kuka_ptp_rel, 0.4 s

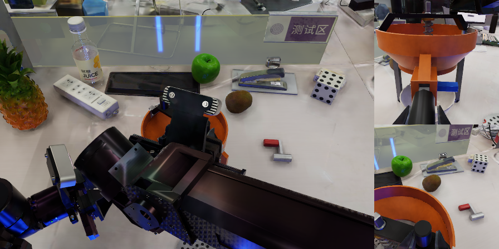R joints 53 110 90 -41 68 57, 384 -54 214, 85 -40 -35, -41 -91 4, 17. L joints -12 114 31 87 50 -1, 363 87 127, 47 -88 4, -88 -47 -1, 20. Camera 71 -26 604, 65 -1 -76, -1 -100 0

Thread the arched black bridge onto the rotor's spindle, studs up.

R: PTP_REL {A1 -1.53, A2 -5.35, A3 -3.25, A4 5.66, A5 -7.85, A6 -10.31}
R: GRIP(34.1)
L: GRIP(0.0)
